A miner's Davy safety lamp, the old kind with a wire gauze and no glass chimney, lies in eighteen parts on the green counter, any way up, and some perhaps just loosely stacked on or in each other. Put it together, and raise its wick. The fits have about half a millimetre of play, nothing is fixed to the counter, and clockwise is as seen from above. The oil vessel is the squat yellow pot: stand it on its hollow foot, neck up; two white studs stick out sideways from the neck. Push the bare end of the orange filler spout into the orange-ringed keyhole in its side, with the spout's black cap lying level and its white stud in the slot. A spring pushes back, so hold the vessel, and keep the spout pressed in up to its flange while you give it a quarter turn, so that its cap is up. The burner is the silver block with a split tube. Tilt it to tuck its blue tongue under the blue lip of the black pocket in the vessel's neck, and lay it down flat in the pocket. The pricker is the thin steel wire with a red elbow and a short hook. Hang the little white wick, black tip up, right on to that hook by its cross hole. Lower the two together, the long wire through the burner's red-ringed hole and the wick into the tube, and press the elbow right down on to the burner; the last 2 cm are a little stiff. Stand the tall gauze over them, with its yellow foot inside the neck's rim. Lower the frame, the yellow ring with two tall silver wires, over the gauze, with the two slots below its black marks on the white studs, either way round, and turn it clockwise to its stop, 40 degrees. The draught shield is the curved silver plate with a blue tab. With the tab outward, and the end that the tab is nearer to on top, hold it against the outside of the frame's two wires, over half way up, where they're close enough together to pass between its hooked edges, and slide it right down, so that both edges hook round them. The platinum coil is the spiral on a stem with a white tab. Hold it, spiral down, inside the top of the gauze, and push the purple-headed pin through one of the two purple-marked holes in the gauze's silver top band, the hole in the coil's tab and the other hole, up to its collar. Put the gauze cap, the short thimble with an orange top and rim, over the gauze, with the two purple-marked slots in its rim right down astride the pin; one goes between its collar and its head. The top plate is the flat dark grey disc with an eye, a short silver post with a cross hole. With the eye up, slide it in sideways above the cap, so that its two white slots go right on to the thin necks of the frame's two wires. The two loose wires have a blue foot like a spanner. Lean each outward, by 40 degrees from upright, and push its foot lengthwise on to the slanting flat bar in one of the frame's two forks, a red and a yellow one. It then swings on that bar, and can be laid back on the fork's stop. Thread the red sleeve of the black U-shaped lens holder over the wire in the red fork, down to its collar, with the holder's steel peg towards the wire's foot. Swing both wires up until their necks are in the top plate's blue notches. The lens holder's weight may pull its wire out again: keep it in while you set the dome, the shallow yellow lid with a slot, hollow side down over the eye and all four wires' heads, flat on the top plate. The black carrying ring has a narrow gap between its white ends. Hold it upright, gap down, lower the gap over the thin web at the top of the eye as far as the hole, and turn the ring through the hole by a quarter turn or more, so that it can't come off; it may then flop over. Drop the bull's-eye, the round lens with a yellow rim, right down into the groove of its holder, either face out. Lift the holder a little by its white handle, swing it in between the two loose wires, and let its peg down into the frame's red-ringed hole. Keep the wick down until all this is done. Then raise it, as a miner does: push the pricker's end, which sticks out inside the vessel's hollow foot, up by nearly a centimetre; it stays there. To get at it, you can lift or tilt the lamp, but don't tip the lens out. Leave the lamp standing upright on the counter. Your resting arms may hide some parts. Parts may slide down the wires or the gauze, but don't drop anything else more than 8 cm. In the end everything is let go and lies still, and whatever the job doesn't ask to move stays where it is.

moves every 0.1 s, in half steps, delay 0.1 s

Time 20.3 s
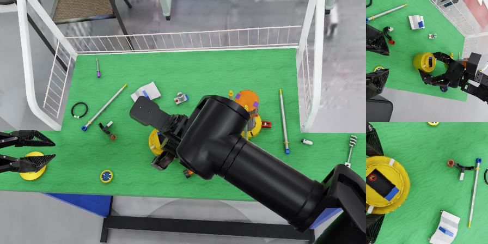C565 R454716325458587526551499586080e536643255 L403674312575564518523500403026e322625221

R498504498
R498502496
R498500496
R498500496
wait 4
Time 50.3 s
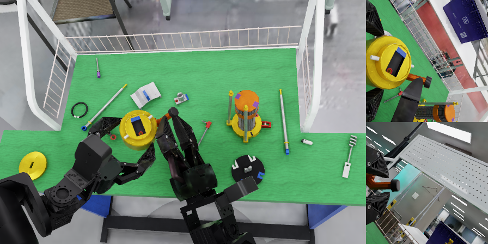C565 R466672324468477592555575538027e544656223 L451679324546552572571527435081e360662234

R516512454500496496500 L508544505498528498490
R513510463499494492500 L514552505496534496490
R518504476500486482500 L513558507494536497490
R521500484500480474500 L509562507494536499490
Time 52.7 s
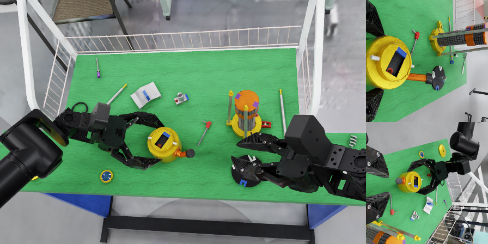C565 R500675304425556536546505589027e578598209 L460714324585552491489500401081e361652260

R520498494501492488500
R520496498501494490500
R514498497499494492500
R514498497501494492500
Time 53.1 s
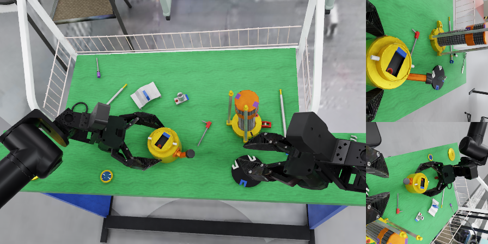C565 R503675303427561532542503591027e578597209 L460714323585552490489500401081e361652260

R516498497501494492500
R516498497501494492500
R510496501501496494500
R504498502
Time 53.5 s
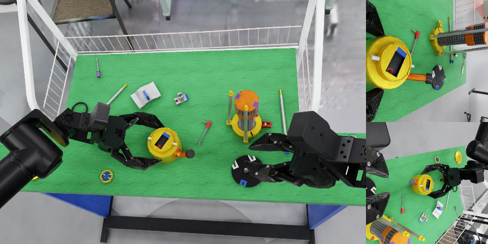C565 R506674302429564530539500592027e578597208 L460714323585552490489500401081e361652260

hold
hold
hold
L500500500500500500514
L500500500500500500513
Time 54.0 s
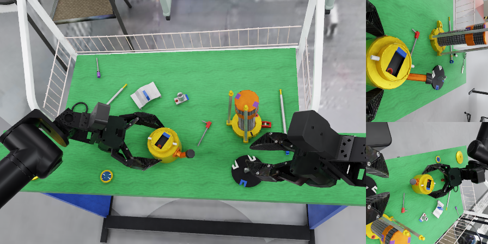C565 R506674302430564530539500592027e578596208 L460714323585552490489500401081e361652260

L500500500500500500511
L500502502500500500507
hold
hold
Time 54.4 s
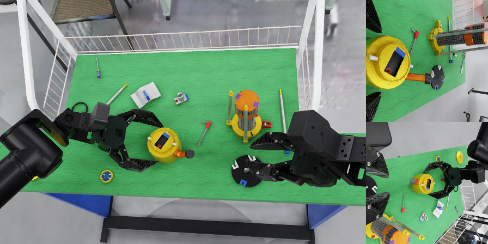C565 R506674302430564530539499592027e578596208 L460713323585551490489500401094e361651260

hold
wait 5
L480488502
L460476503
L450472506
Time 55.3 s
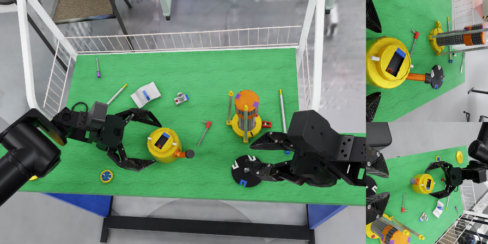C565 R506674302430564530539499592027e578596208 L455710324585551490489500401094e357650259

L454472504
L478456520499488506500
L497442536497474510500
L524444544497474510500
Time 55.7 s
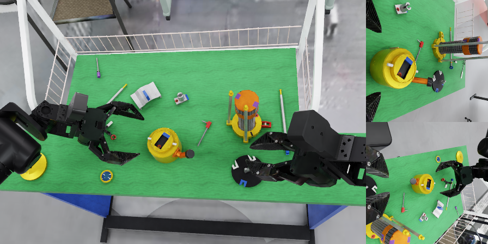C565 R506674302430564530539499592027e578596208 L450702330583556500502498400094e353647260

L531462554497476512500
L532472546499482508500
L524490550499482510500
L519508559497480512500
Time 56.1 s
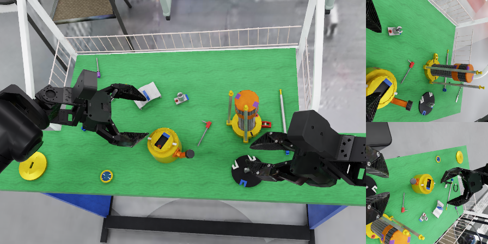C565 R506674302430564530539499592027e578596208 L455698340578562510515497401094e356645264

L519510557497480512500
L509510533497488508500
L508514523499492506500
L504522526501490508500
